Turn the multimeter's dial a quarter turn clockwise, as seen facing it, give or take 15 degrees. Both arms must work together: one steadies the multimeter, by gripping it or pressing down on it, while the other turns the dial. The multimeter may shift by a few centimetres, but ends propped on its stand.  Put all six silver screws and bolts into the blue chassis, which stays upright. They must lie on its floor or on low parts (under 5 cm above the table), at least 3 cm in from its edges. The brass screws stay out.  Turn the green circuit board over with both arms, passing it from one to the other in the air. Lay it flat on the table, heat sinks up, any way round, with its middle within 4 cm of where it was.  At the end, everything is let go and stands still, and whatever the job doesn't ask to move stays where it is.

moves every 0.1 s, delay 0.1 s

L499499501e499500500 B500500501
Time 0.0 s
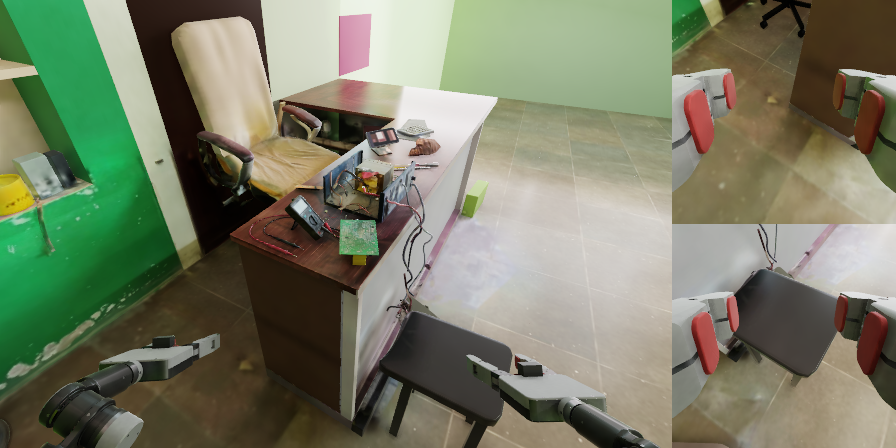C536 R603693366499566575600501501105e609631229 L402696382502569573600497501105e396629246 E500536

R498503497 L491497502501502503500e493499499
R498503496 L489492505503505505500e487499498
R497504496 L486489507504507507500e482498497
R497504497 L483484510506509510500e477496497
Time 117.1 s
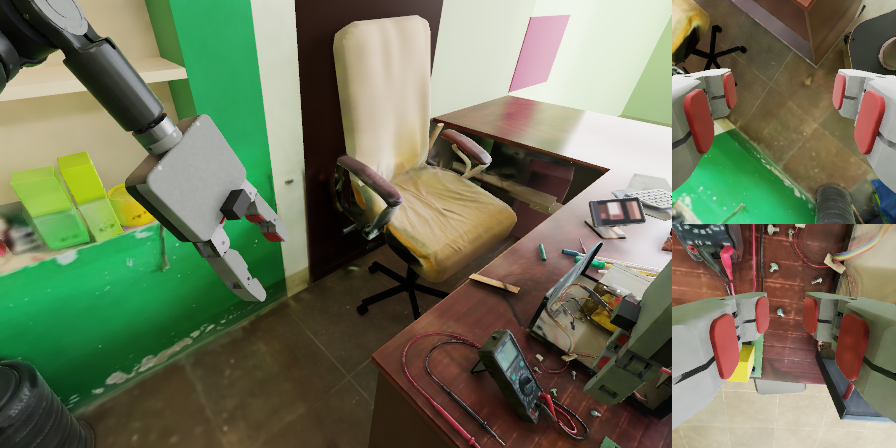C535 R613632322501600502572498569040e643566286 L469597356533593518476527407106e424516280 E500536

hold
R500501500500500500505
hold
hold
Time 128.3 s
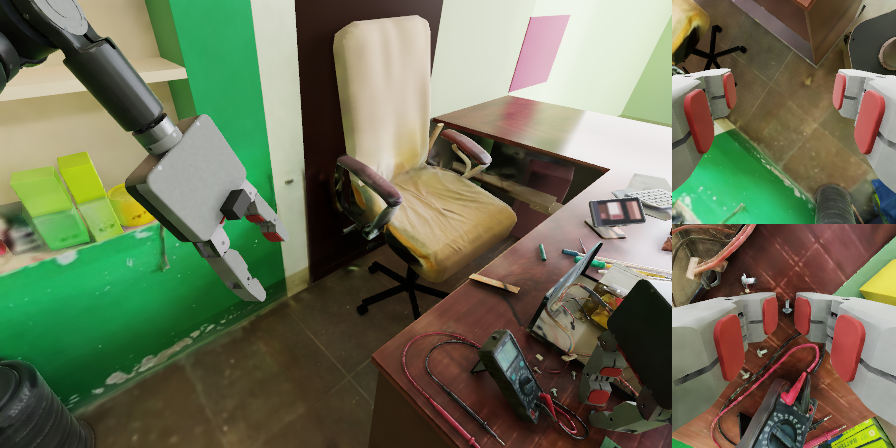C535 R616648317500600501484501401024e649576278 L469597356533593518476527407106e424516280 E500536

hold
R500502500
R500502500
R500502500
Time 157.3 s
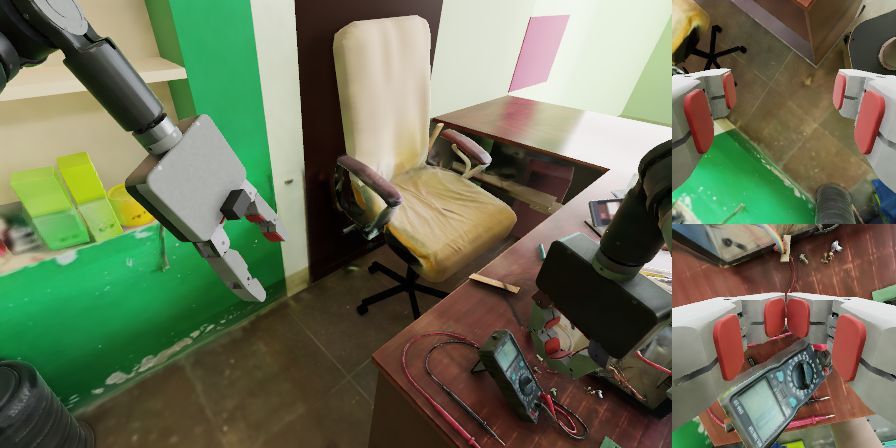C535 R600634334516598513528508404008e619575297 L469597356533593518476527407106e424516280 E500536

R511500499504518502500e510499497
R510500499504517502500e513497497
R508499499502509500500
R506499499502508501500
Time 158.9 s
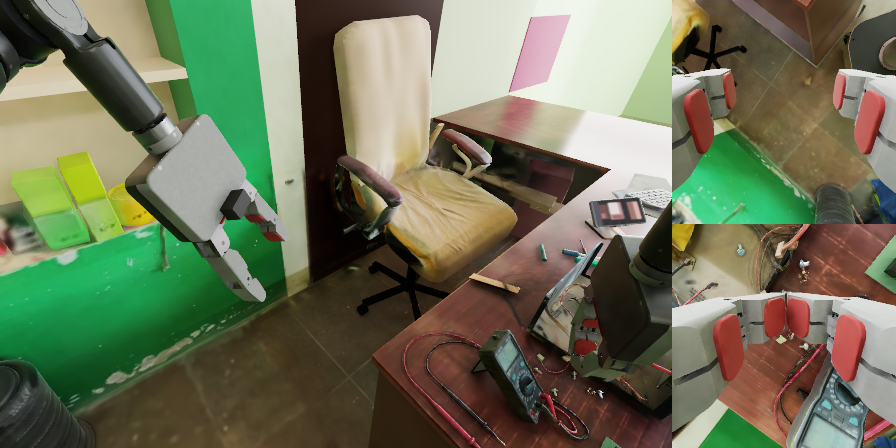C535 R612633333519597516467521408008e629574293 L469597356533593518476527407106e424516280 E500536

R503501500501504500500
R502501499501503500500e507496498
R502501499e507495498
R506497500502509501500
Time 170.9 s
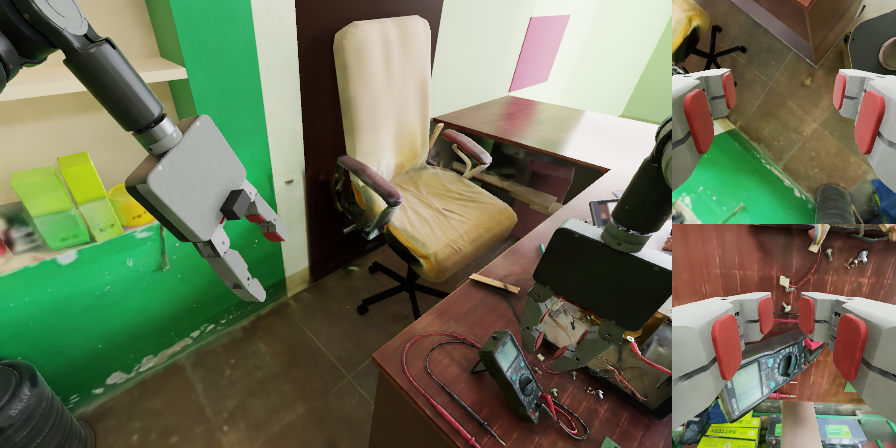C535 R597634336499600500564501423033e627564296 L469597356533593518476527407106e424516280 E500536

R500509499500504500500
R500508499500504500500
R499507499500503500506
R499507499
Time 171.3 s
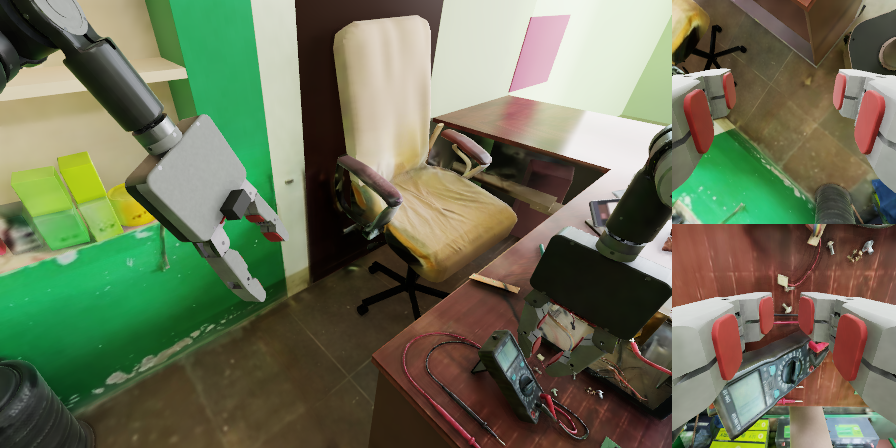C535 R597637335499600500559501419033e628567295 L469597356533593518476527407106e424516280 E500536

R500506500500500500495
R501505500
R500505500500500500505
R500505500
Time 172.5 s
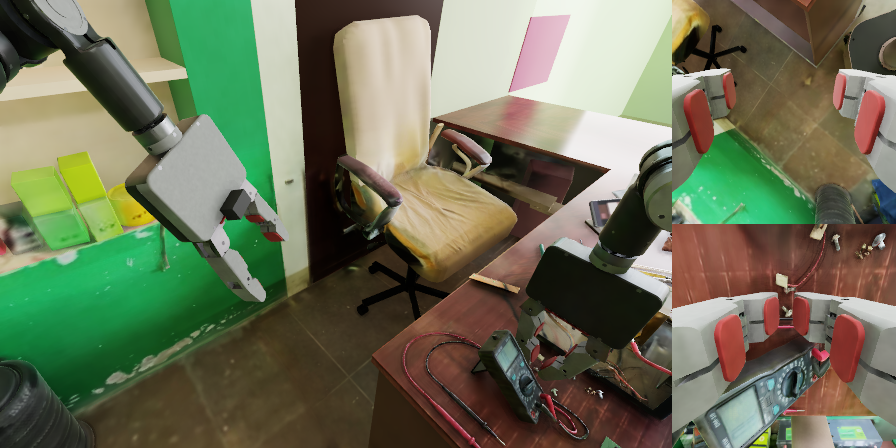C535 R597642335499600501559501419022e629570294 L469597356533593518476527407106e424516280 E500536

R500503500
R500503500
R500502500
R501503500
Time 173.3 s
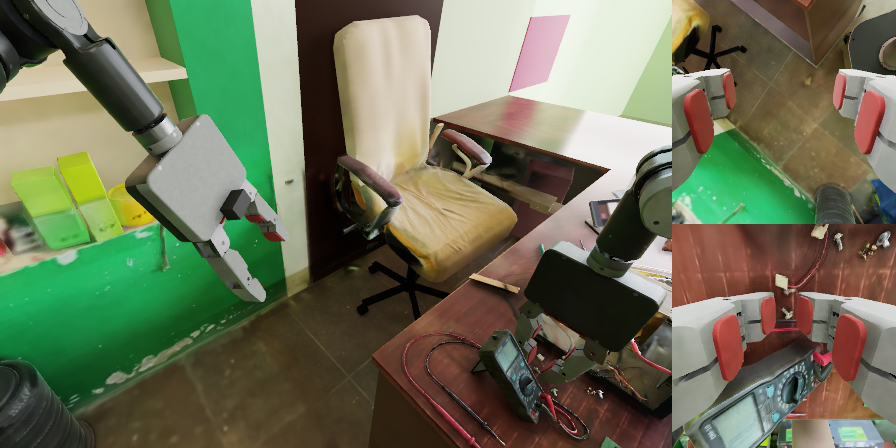C535 R597644335499600501558501419026e629571294 L469597356533593518476527407106e424516280 E500536

hold
R500501500500500500505
hold
hold
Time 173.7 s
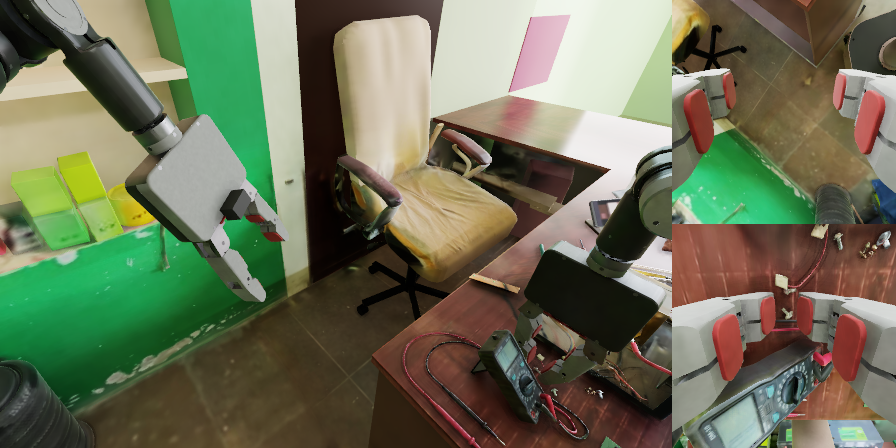C535 R597644335499600501558501419028e629571294 L469597356533593518476527407106e424516280 E500536

hold
hold
R500500500500500500505
hold
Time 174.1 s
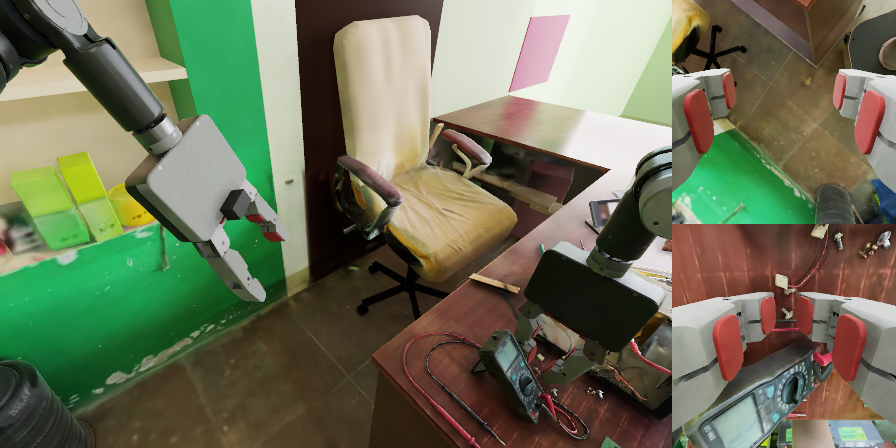C535 R597644335499600501558501419028e629571294 L469597356533593518476527407106e424516280 E500536

hold
hold
hold
hold
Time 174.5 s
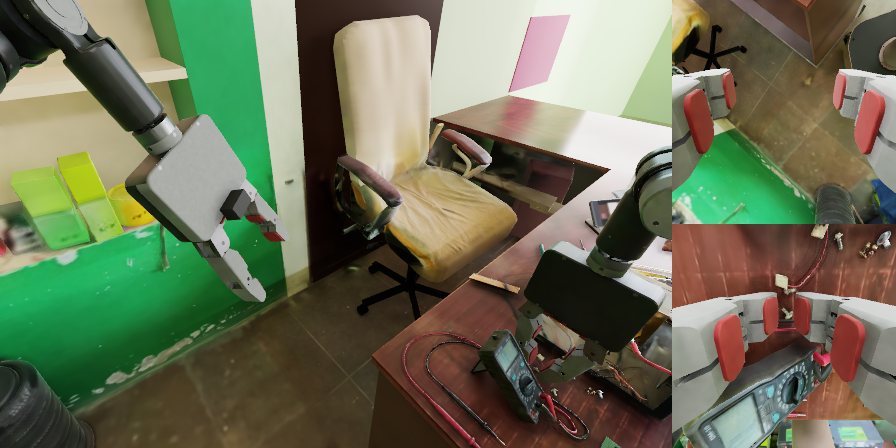C535 R597644335499600501558501419026e629571294 L469597356533593518476527407106e424516280 E500536

hold
hold
hold
R500501500500500500505
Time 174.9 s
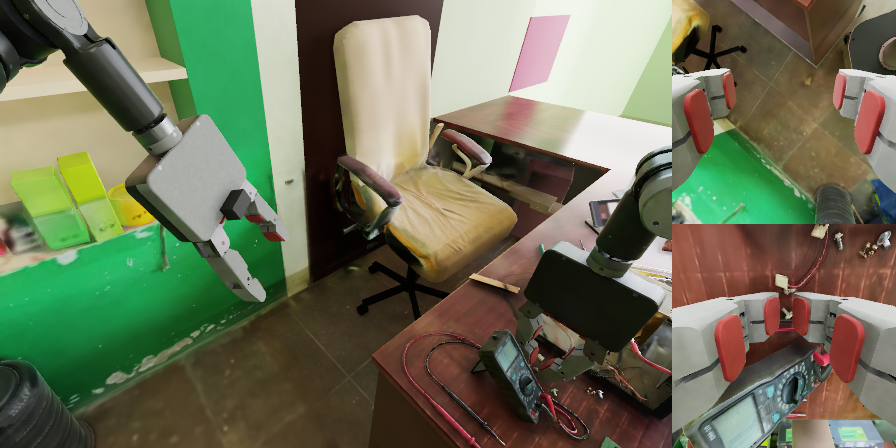C535 R597644335499600501558501419023e629571294 L469597356533593518476527407106e424516280 E500536

hold
hold
hold
hold
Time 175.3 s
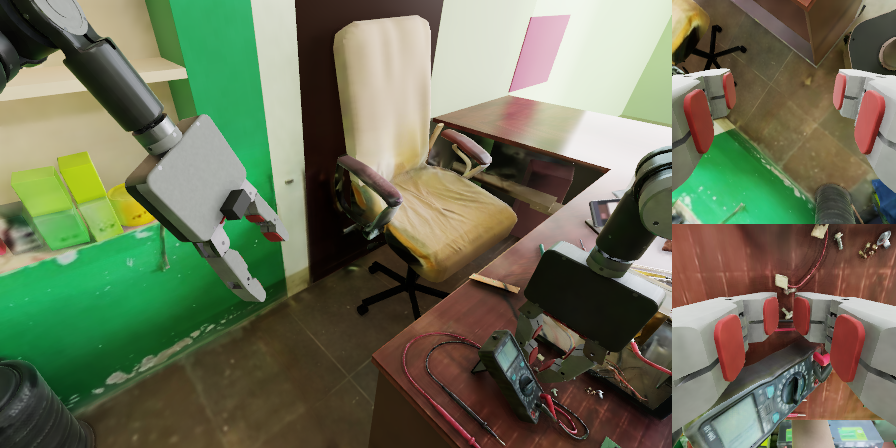C535 R597644335499600501558501419022e629571294 L469597356533593518476527407106e424516280 E500536

R500500500500500500505
hold
hold
hold
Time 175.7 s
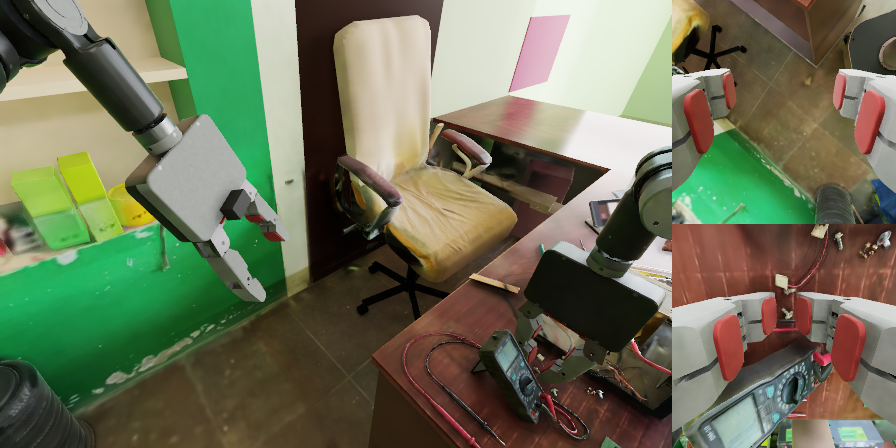C535 R597644335499600501558501419024e629571294 L469597356533593518476527407106e424516280 E500536

hold
hold
hold
hold
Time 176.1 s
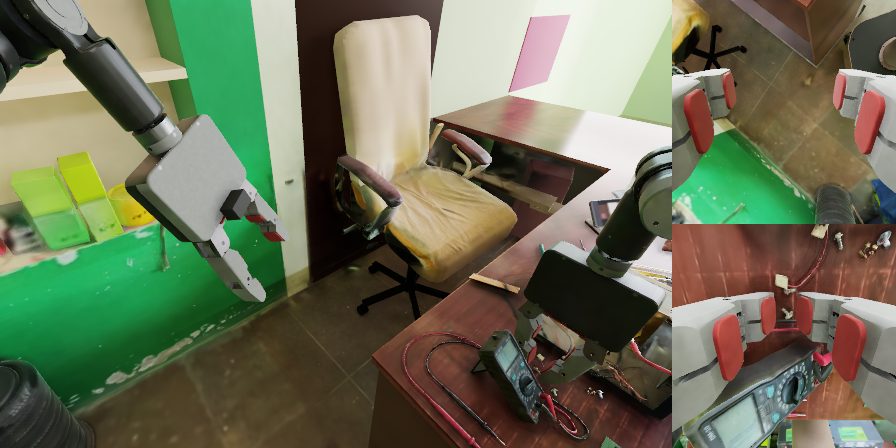C535 R597644335499600501558501419026e629571294 L469597356533593518476527407106e424516280 E500536

hold
R500500500500500500505
hold
hold
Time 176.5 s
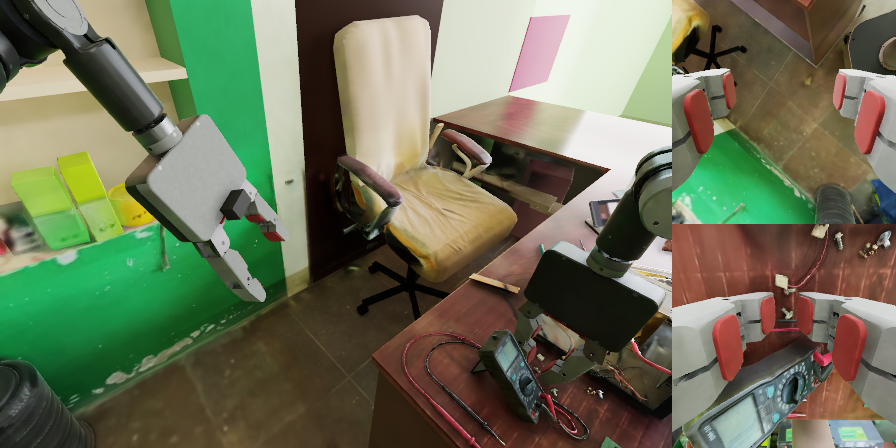C535 R597644335499600501558501419029e629571294 L469597356533593518476527407106e424516280 E500536

hold
hold
R500501500500500500505
hold
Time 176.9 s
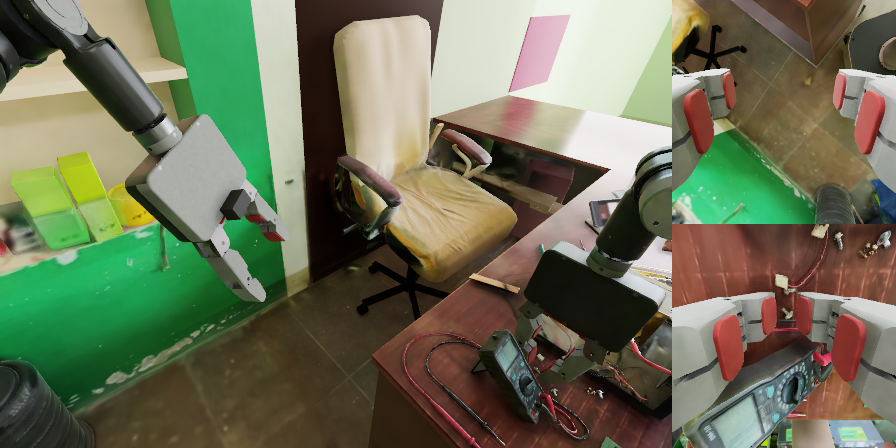C535 R597644335499600501558501419028e629571294 L469597356533593518476527407106e424516280 E500536

hold
hold
hold
R500500500500500500505
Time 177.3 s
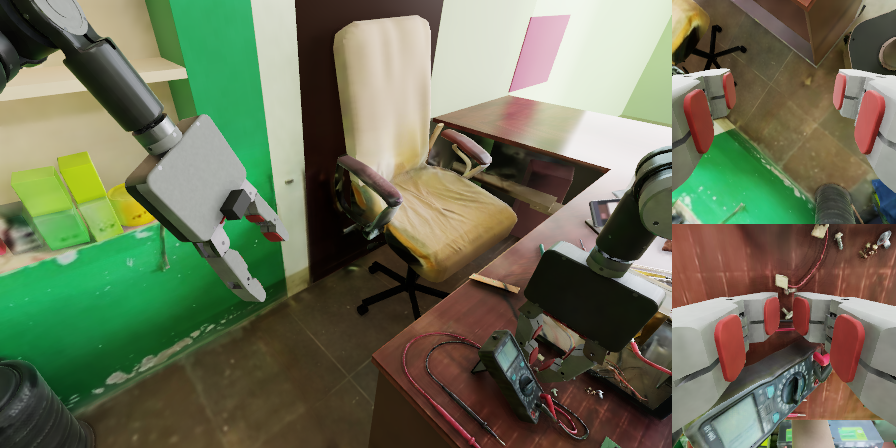C535 R597644335499600501558501419025e629571294 L469597356533593518476527407106e424516280 E500536

hold
hold
hold
hold
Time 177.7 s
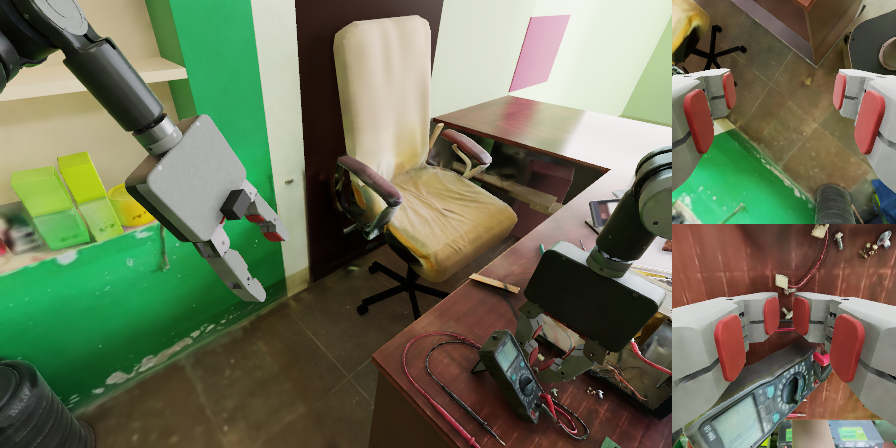C535 R597644335499600501558501419023e629571294 L469597356533593518476527407106e424516280 E500536

hold
hold
hold
hold
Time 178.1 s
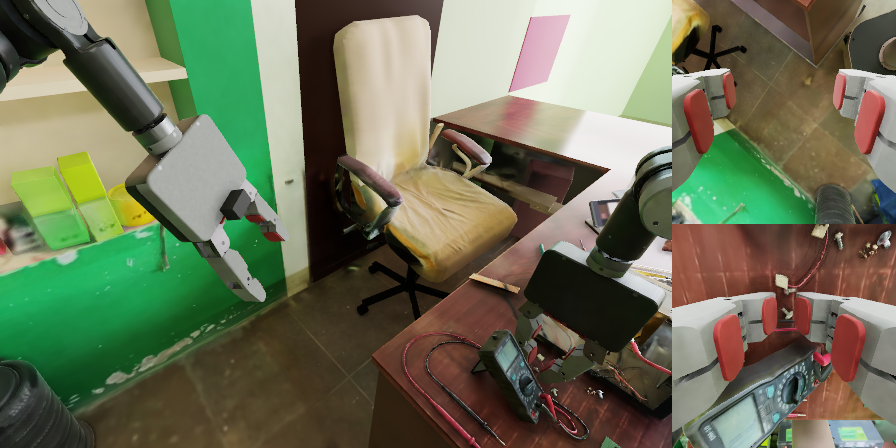C535 R597644335499600501558501419023e629571294 L469597356533593518476527407106e424516280 E500536

R500501500500500500505
hold
hold
R500503499
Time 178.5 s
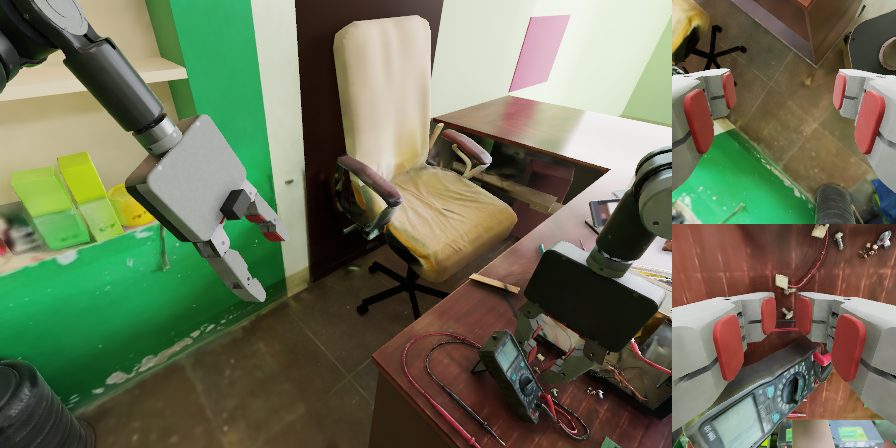C535 R597644335499600501558501419025e629571294 L469597356533593518476527407106e424516280 E500536

R501505498
R501506499
R500506500
R500506500
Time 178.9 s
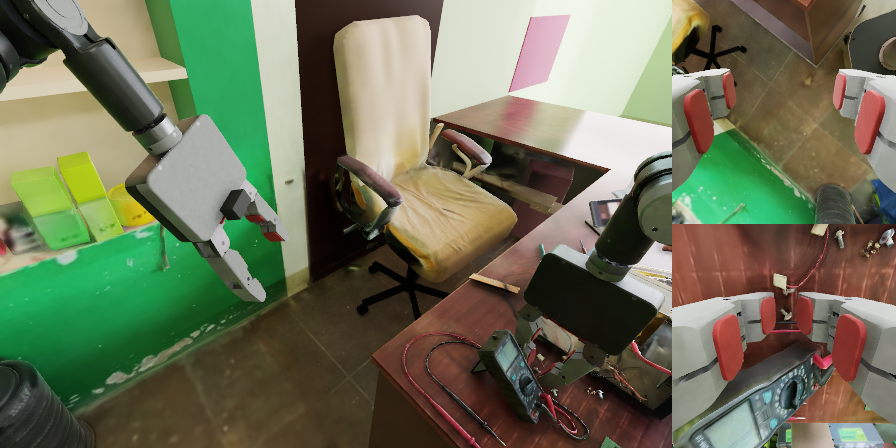C535 R597646335499600501559501419027e630573293 L469597356533593518476527407106e424516280 E500536

R500506500
R500505500
R500505499
R500504499
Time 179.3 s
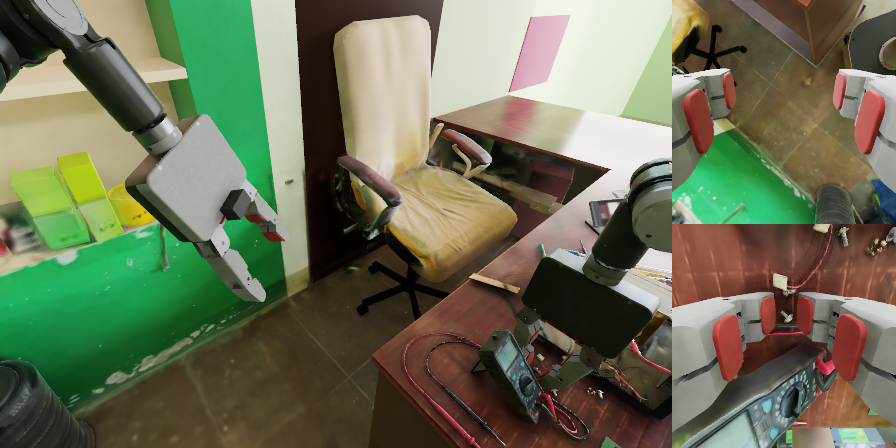C535 R597648335499600501558501419028e630574293 L469597356533593518476527407106e424516280 E500536

R500503500
R500502500500497500500
R499501498500494500500
R498501498500493500500
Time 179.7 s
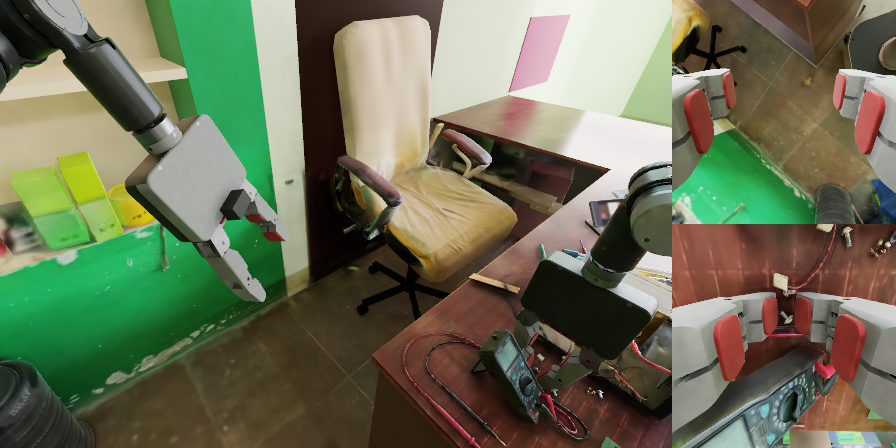C535 R597649335499600501561501421027e630574293 L469597356533593518476527407106e424516280 E500536

R498501499500493500500
R499501499500494500500
R499501498500494500500
R499501499500497500500
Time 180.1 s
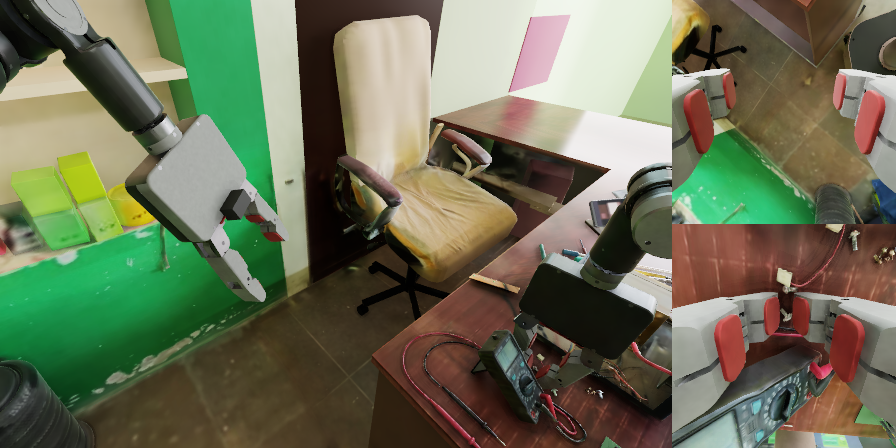C535 R596649335499600501569501427024e630574293 L469597356533593518476527407106e424516280 E500536

R500503500
R500504500500500500482
R500503500500500500484
R500503500500499500505
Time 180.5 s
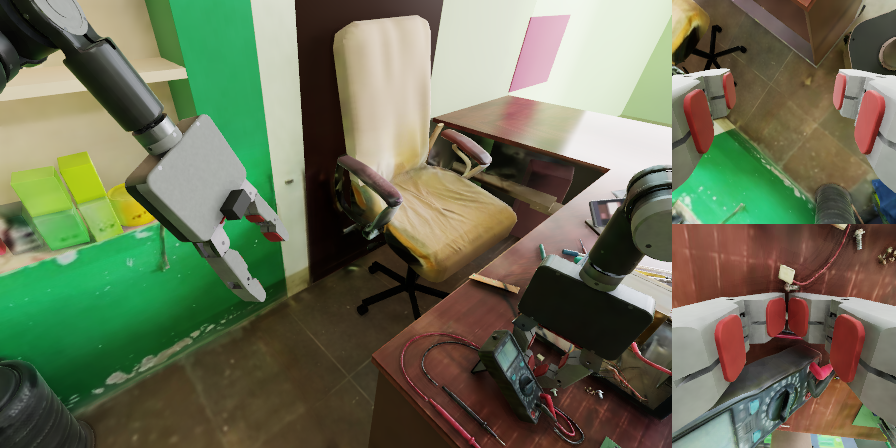C535 R595650334498600501570502429007e630575293 L469597356533593518476527407106e424516280 E500536

R500503499500499499505
R500503499
hold
R501497500
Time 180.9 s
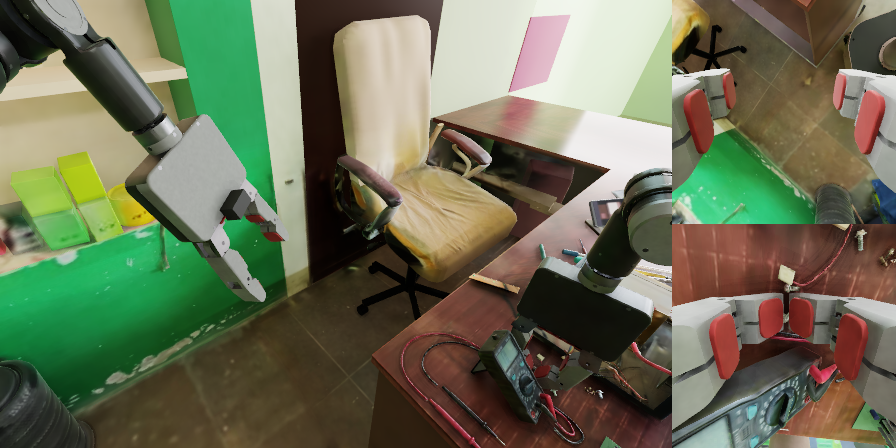C535 R596650335499600501571502429007e630575293 L469597356533593518476527407106e424516280 E500536

R501492501
R504480505
R507471508
R504468506
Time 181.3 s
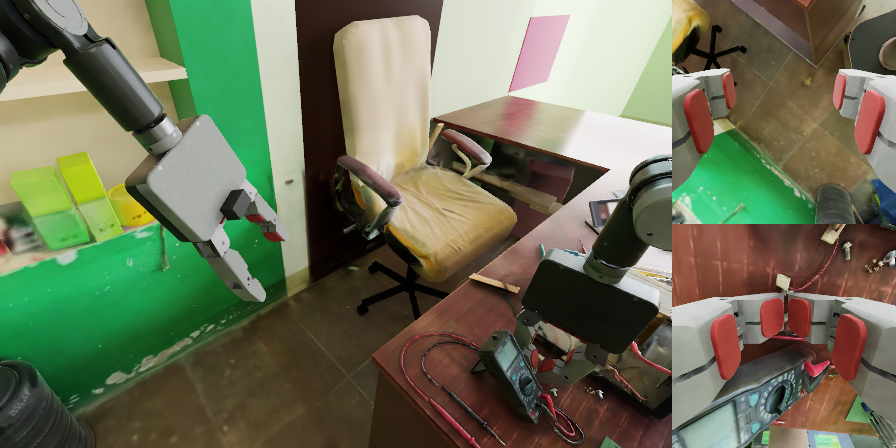C535 R598645335500600501571500429007e630571294 L469597356533593518476527407106e424516280 E500536

R501468502
R503481501502508500500
R506495500503516500500
R507499498503516499500
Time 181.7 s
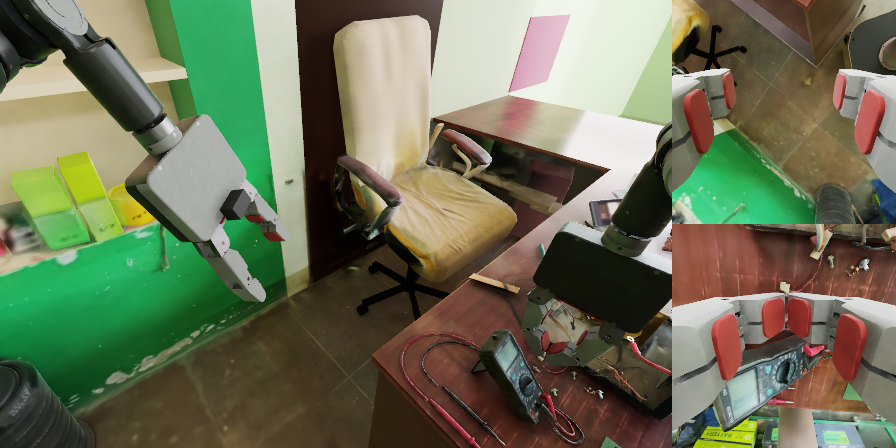C535 R599634336500600503564502423007e629565295 L469597356533593518476527407106e424516280 E500536

R508499498503516499500e503511497
R508500498504517499500e502512497
R506500498504517499500
R507499498504516499500
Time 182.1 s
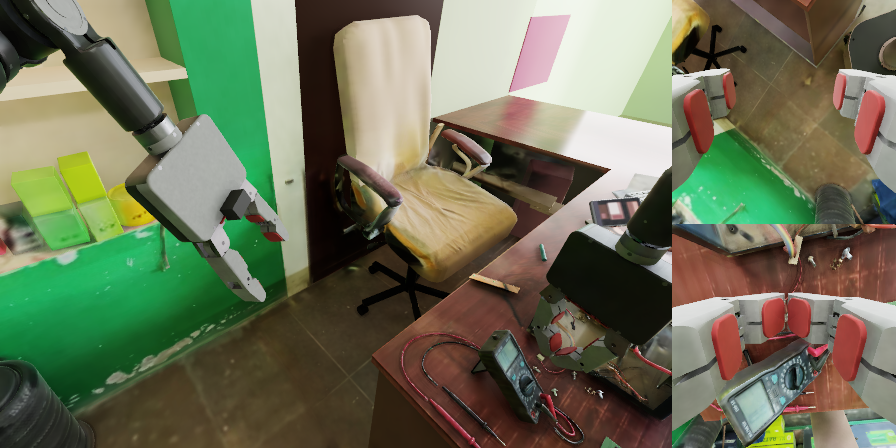C535 R602634335503600507542506409007e631568294 L469597356533593518476527407106e424516280 E500536

R508500498503516499500
R508500498503516499500
R507499498504517499500
R507499498504517499500
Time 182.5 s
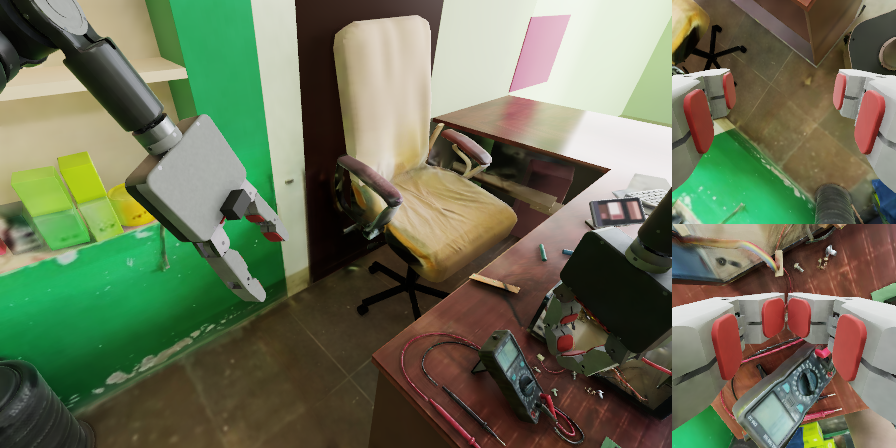C535 R605633335506599511517510402007e632571293 L469597356533593518476527407106e424516280 E500536

R507500498503516499500
R504501499501509500500
R504500499502508500500
R506499498503512499500
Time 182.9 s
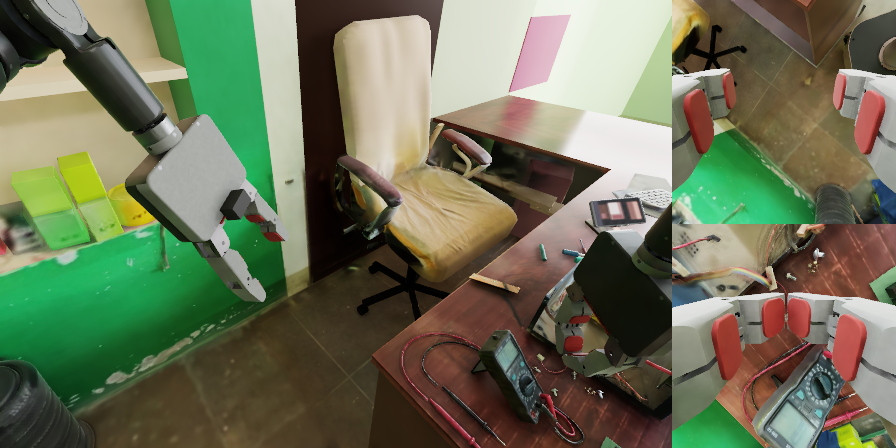C535 R608633334510599514497514401007e632572292 L469597356533593518476527407106e424516280 E500536

R504500499502510499500
R503500499502509500500
R504500499502510500500
R505500499502509499500
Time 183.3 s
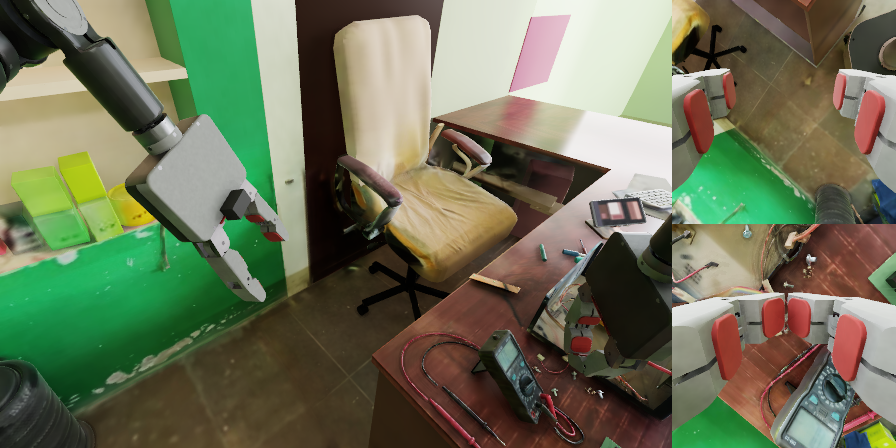C535 R611632333513598515480518404007e631573292 L469597356533593518476527407106e424516280 E500536

R503500499501506499500
R502501499501506500500
R503502499501507500500
R503502499501506500500
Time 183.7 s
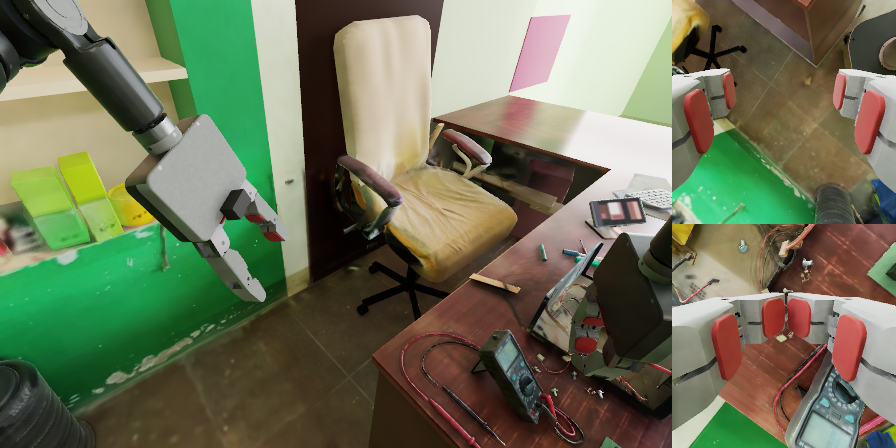C535 R612632333515598516469520407007e631574292 L469597356533593518476527407106e424516280 E500536

R502502499501505500500
R502502500501505499500
R502501500501505499500e505496499
R504498498502510500500e505494499
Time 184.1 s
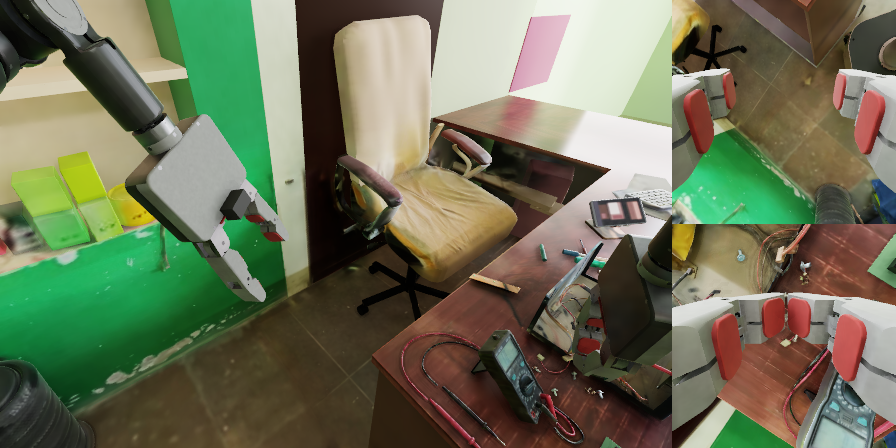C535 R613633333517597516462522410007e630574293 L469597356533593518476527407106e424516280 E500536

R508495498503515499500
R504498499502509499500
hold
hold
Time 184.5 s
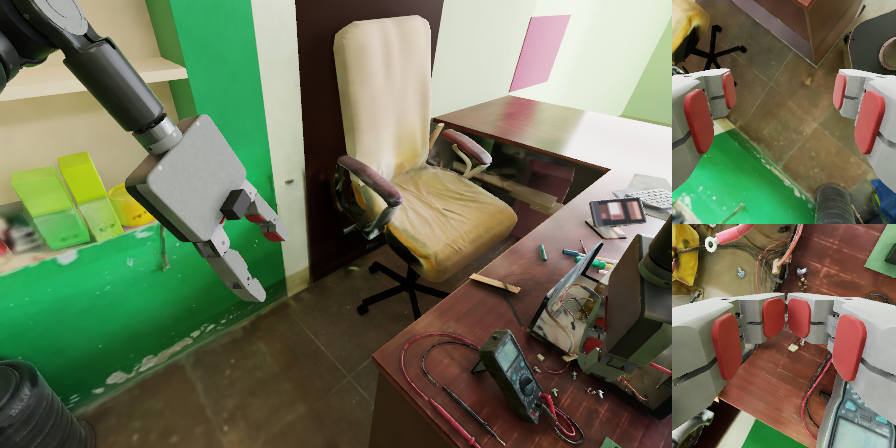C535 R615632332520597516449525417007e631573293 L469597356533593518476527407106e424516280 E500536

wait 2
R505501504
R510502507
R511503508
R511503508
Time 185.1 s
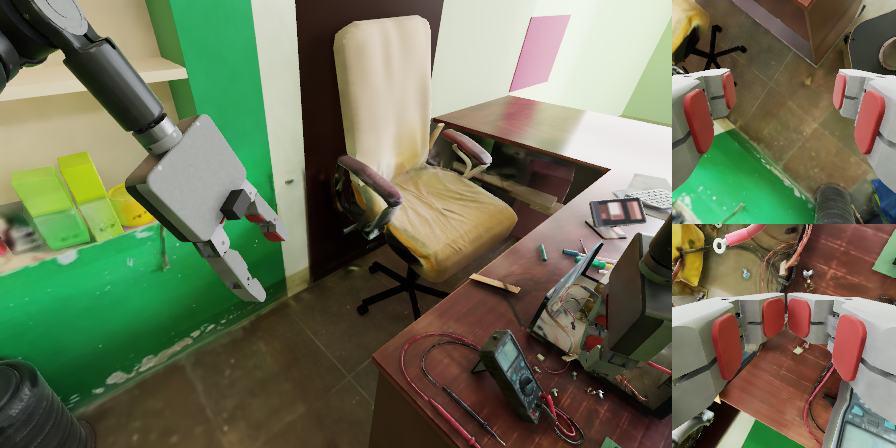C535 R617632334521596516450525417007e632573292 L469597356533593518476527407106e424516280 E500536

R511503507
R511502507
R511502508
R510503507
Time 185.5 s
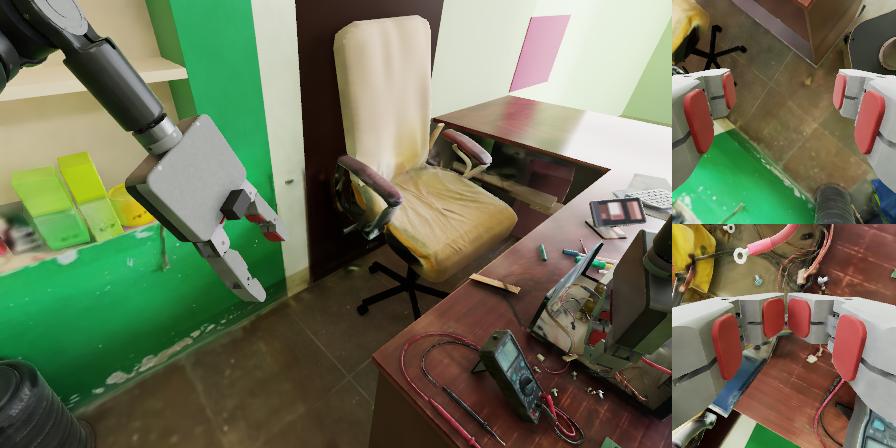C535 R622634338521596516450525417007e635572291 L469597356533593518476527407106e424516280 E500536

R510504506
R511504507
R511505508
R511505507
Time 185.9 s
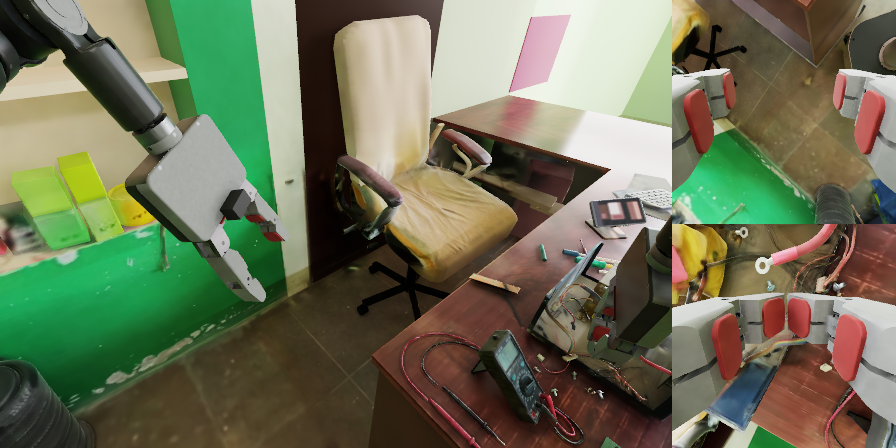C535 R626635341521596516450525417007e637572290 L469597356533593518476527407106e424516280 E500536

R511505507
R511505507
R507504504
R505507503
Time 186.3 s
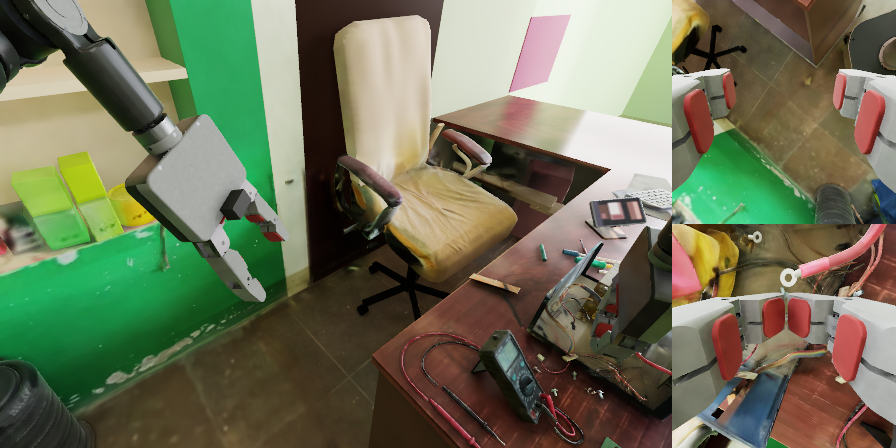C535 R630637344521596516450525417007e639572288 L469597356533593518476527407106e424516280 E500536

R505511503
R506512503
R506511503
R503508501500500500513
